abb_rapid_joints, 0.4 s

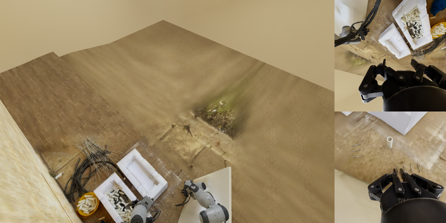R joints 0 27 10 -129 65 150 50, 523 -128 33, 8 54 -84, 99 -15 0, 18. L joints 0 -44 -6 -106 -1 92 -7, 348 233 689, 50 0 -87, -3 100 -1, 87. Camera 81 79 2026, 63 -5 -78, -7 -100 0
T_ROB_R: MoveAbsJ [0.5,26.7,9.8,-128.7,64.8,149.6,49.9], vmax, fine, tool0;
T_ROB_R: g_MoveTo 18.4;
T_ROB_L: MoveAbsJ [-0.3,-44.0,-6.1,-106.3,-1.2,91.7,-7.1], vmax, fine, tool0;
T_ROB_L: g_MoveTo 87.0;

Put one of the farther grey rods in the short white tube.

T_ROB_R: MoveAbsJ [0.5,27.6,9.9,-128.2,65.3,150.0,49.2], vmax, fine, tool0;
T_ROB_R: g_MoveTo 18.0;
T_ROB_L: g_MoveTo 87.6;
